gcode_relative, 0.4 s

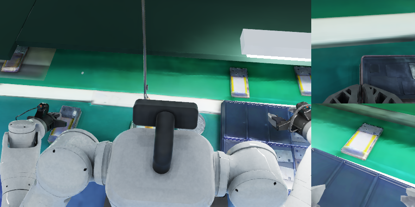R 364 -407 145, 76 31 -57, 39 -92 2, 79. L 346 440 37, 76 -6 -64, -9 -100 0, 1. Camera -246 -12 1044, 56 5 -83, 10 -100 0

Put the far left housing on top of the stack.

T2 G91 G1 X-0.1 Y0.4 Z-3.9 A0.0 B0.0 C0.0 S0.0
